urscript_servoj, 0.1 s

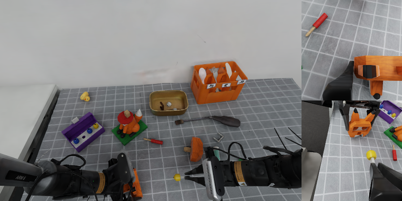R joints 32 94 -16 -61 -43 -3, 167 -54 95, 13 78 -61, 97 2 23, 4. L joints -22 95 -11 60 -32 -17, 166 115 42, 17 -57 -80, -96 -29 0, 82. Camera 11 42 616, 66 2 -75, -1 -100 -3
servoj([0.5519, 1.6372, -0.2724, -1.0656, -0.7553, -0.0451]) # right
rq_move(246) # right
servoj([-0.3778, 1.6598, -0.1965, 1.0511, -0.5498, -0.2960]) # left
rq_move(45) # left

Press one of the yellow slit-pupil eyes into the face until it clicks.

rq_move(255) # right
servoj([-0.4150, 1.4904, -0.2422, 1.3236, -0.4556, -0.6126]) # left
rq_move(150) # left
